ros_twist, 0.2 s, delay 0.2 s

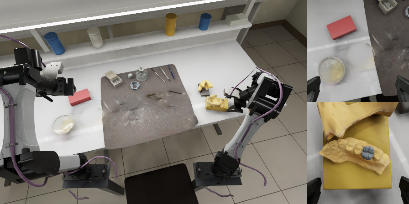R 356 -444 33, 9 50 -86, 98 -19 -1, 90. L 274 358 306, 47 0 -88, 2 -100 0, 90. Camera -150 -22 861, 54 1 -84, -1 -100 -2

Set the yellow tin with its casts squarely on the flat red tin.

right_twist: {linear: {x: 0.002, y: -0.005, z: 0.004}, angular: {x: -0.02, y: -0.01, z: 0.01}}
right_gripper: {position: 0.090}
left_twist: {linear: {x: 0.000, y: 0.000, z: 0.000}, angular: {x: 0.00, y: 0.00, z: 0.00}}
left_gripper: {position: 0.090}
